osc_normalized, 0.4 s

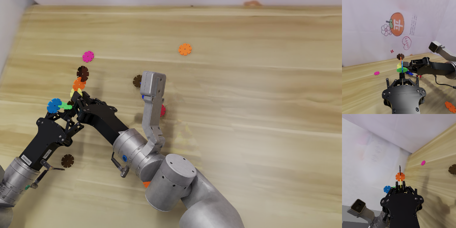R 374 124 136, 63 77 -3, 35 -32 -88, 14. L 354 156 117, 86 -51 -4, -50 -86 11, 1. Camera 142 -219 713, 32 25 -92, 8 -97 -23

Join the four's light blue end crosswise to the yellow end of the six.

[-0.086, -0.111, 0.002, -0.043, -0.046, 0.078, 0.56, 0.017, 0.065, -0.006, 0.306, -0.006, 0.080, 1.00]
